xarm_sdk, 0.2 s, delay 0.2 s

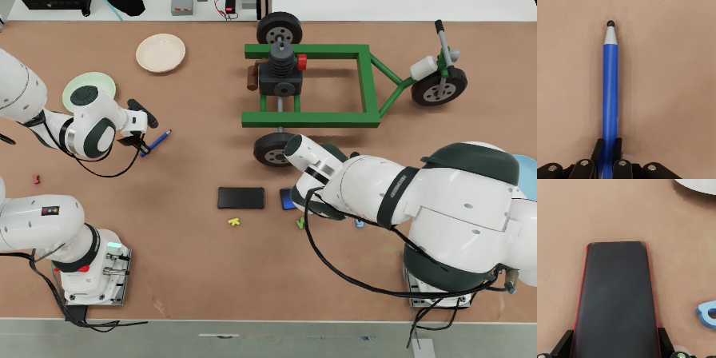R 200 -301 11, -12 -66 -74, -98 19 -1, 76. L 358 430 18, 9 -8 -99, -66 -75 0, 12. Camera -171 -11 1026, 38 0 -92, 1 -100 0
right.set_servo_cartesian([200.2, -300.5, 11.0, -179.3, -42.2, -101.3])
right.set_gripper_position(727)
left.set_servo_cartesian([358.5, 430.5, 17.8, 180.0, -6.9, -41.5])
left.set_gripper_position(117)

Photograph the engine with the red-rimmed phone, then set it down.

right.set_servo_cartesian([198.5, -299.8, 13.1, -179.6, -42.0, -101.0])
right.set_gripper_position(574)
left.set_servo_cartesian([361.5, 430.6, 19.1, 180.1, -6.9, -41.4])
left.set_gripper_position(2)
